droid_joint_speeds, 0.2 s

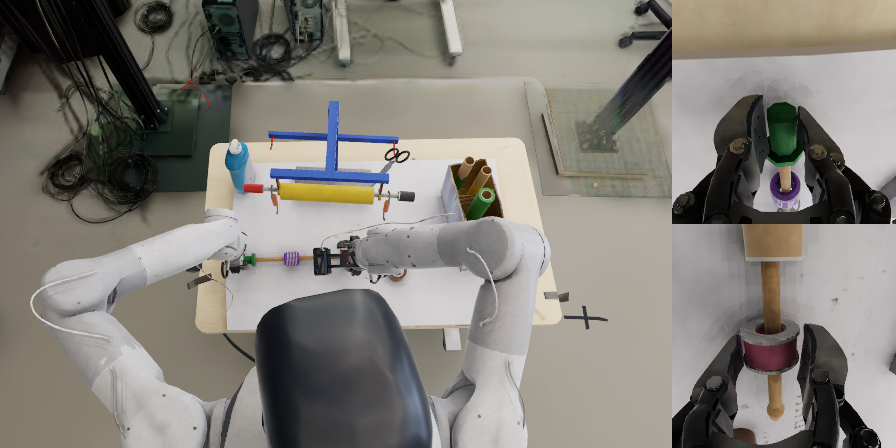R joints 24 -79 -62 -103 -7 -1 16, 422 -48 26, 27 31 -91, 96 3 29, 45. L joints 3 -45 27 -96 -149 30 49, 418 237 22, 9 0 -100, 100 2 9, 22. Camera 8 -3 1213, 40 -1 -92, -2 -100 1

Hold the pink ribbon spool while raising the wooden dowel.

[0.00, 0.00, 0.00, 0.00, 0.00, 0.00, 0.00, 1.00, -0.03, 0.32, 0.07, 0.01, 0.26, 0.24, -0.23, 1.00]
